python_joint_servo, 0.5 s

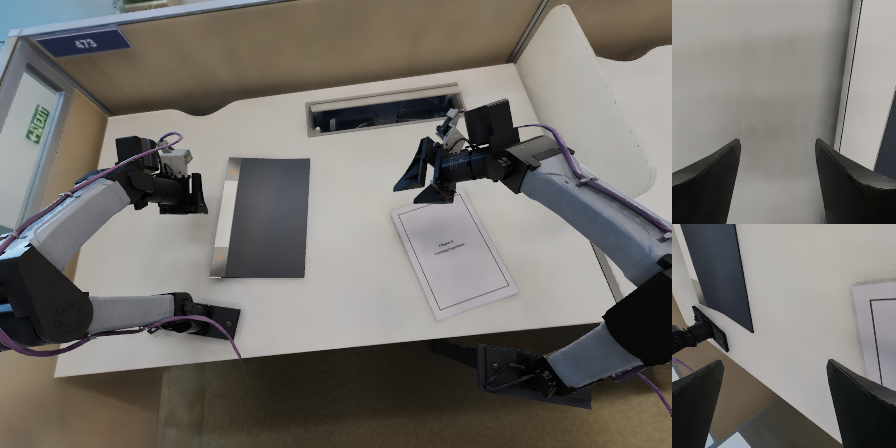R joints 28 111 89 -35 -36 40, 341 -83 146, 11 73 -68, 4 -69 -73, 77. L joints 15 85 52 -38 3 8, 274 469 55, 34 3 -94, 12 -99 1, 56. Camera 51 2 715, 32 11 -94, 14 -99 -7
right.servo_j([0.490, 1.933, 1.550, -0.608, -0.625, 0.695])
right.gripper.move(0.077)
left.servo_j([0.264, 1.478, 0.906, -0.660, 0.055, 0.133])
left.gripper.move(0.056)

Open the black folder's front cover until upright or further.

right.servo_j([0.571, 2.104, 1.598, -0.401, -0.732, 0.861])
right.gripper.move(0.076)
left.servo_j([0.272, 1.501, 0.884, -0.630, 0.045, 0.130])
